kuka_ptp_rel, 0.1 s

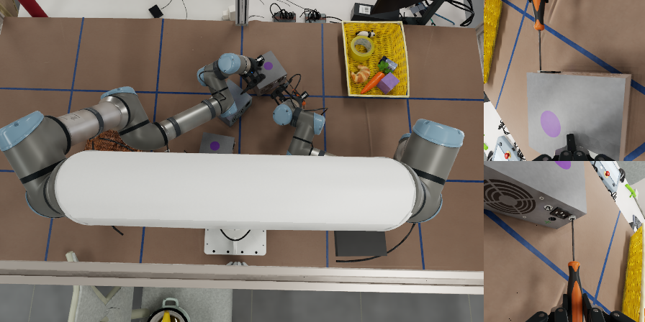R joints 28 -62 95 -91 68 32, 549 -280 70, 55 -37 -75, 42 -66 63, 23. L joints -38 -159 -36 -150 -102 72, 689 -92 100, 39 -42 -82, -43 70 -57, 0. Camera -147 -9 1627, 25 -1 -97, 1 -100 1

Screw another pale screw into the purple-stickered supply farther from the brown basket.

R: PTP_REL {A1 -1.28, A2 1.63, A3 -2.59, A4 -4.33, A5 -4.37, A6 2.85}
R: GRIP(0.0)
